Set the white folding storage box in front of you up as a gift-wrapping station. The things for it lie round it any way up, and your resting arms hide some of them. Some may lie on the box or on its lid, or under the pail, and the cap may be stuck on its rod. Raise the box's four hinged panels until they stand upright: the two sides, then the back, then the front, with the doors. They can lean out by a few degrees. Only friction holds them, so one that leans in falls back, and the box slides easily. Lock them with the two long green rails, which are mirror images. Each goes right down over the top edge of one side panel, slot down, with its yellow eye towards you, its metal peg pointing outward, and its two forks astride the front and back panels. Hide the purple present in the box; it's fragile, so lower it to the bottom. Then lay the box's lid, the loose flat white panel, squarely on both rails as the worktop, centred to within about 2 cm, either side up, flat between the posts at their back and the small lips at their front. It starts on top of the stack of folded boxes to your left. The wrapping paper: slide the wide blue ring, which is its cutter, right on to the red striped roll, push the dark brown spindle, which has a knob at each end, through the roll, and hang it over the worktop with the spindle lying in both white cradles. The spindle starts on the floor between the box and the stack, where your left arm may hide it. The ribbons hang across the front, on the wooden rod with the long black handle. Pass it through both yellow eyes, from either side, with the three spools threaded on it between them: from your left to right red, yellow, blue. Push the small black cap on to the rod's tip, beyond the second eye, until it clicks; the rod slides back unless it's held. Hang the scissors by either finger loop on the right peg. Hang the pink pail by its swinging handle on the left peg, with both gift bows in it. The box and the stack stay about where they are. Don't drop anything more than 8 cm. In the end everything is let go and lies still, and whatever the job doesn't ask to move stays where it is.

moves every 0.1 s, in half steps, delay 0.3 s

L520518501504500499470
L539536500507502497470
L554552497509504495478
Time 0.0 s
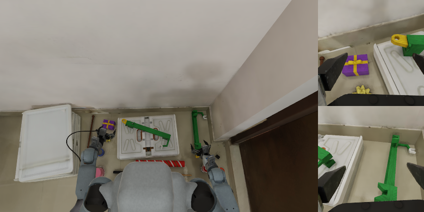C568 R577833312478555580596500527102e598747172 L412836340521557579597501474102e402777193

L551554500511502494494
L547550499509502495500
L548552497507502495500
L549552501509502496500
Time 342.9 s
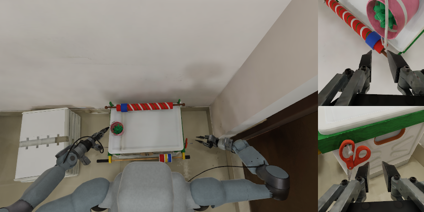C568 R573823315418550528533501594023e633713240 L421783323551548571432573499025e362689202

L502510510e493502520
L504510509e493502520
L504508511
L504508511
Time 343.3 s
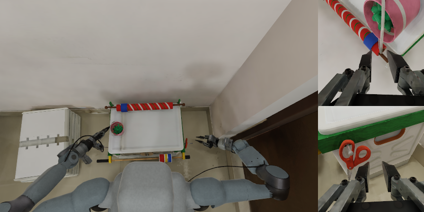C568 R573823315418550528533501594023e633713240 L422786325552547571435576498025e360692206

L501504508
L497502503500500500475
L494502502500500500475
L496500501500500500484
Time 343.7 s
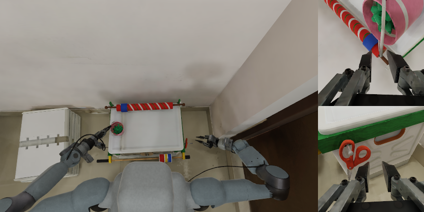C568 R573823315418550528533501594023e633713240 L424788327552547571435576498025e359693209

hold
hold
hold
hold
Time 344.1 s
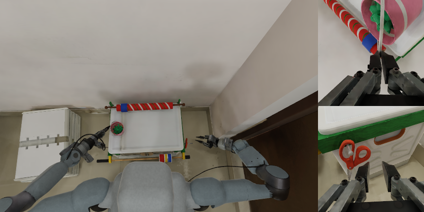C568 R573823315418550528533501594023e633713240 L423788327552547571435576498004e358693210

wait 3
L504496500499500515496
L509492501499500530496
L519486499501500536496
L521486499499500537496
L522474496499502530496
L520462497500502523496
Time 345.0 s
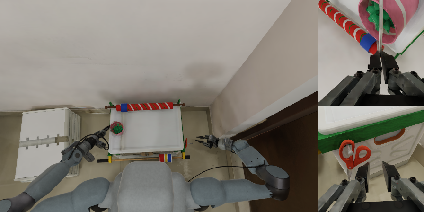C568 R573823315418550528533501594023e633713240 L424787328545554571425566497004e359693208

L496452495501506515496
L473450491501510508496
L439468491502508510496e530456455
L427488489502510512496e528454466
